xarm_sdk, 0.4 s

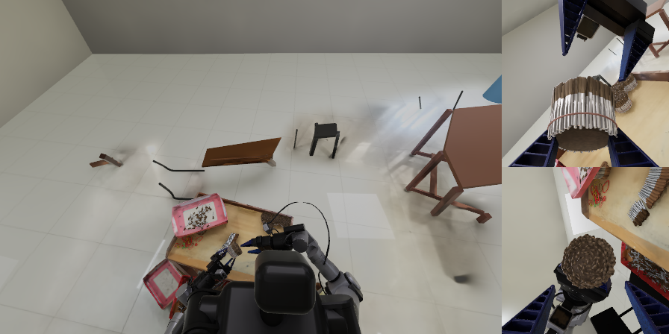R 292 98 242, 3 91 -42, -8 -42 -91, 78. L 288 165 210, 74 -67 7, -49 -60 -63, 48. Camera -45 49 1302, 63 3 -77, 3 -100 -1
right.set_servo_cartesian([292.3, 98.4, 242.0, -114.9, 3.2, -3.5])
right.set_gripper_position(639)
left.set_servo_cartesian([288.1, 164.8, 209.8, -83.8, -50.7, -136.9])
left.set_gripper_position(393)

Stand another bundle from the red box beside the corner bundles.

right.set_servo_cartesian([293.5, 131.4, 226.7, -115.1, 3.3, -3.1])
right.set_gripper_position(654)
left.set_servo_cartesian([288.2, 164.7, 209.8, -83.8, -50.7, -137.0])
left.set_gripper_position(36)
